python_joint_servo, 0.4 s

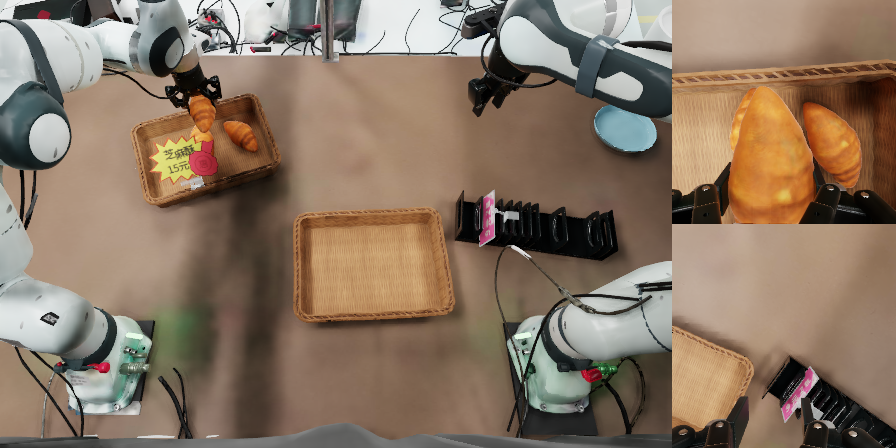R joints 25 -16 0 -121 0 105 -4, 431 -339 380, 0 0 -100, 46 -89 0, 45. L joints -17 26 1 -103 0 129 -33, 626 362 148, 0 1 -100, 29 -96 -1, 63. Camera -180 -18 1075, 43 0 -90, 0 -100 0
right.servo_j([0.435, -0.282, -0.003, -2.118, -0.003, 1.836, -0.063])
right.gripper.move(0.045)
left.servo_j([-0.295, 0.445, 0.013, -1.801, 0.005, 2.251, -0.574])
left.gripper.move(0.063)

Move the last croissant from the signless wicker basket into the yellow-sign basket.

left.servo_j([-0.071, 0.353, 0.009, -1.961, -0.003, 2.324, -0.410])
left.gripper.move(0.023)
